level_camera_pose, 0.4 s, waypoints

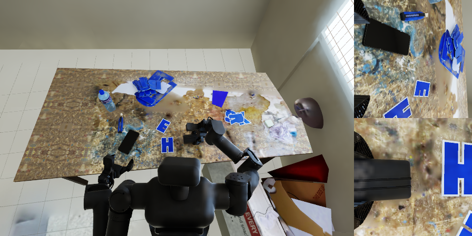R 104 1293 510, -34 94 -4, -9 1 100, 62. L -338 1157 339, 20 61 76, 97 -2 -25, 105. Camera 1311, -1 88 47, 100 1 0
R526823377466594496491501600062 L416789335520561576597498475105

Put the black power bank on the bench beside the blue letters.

R526823378466594496491501600029
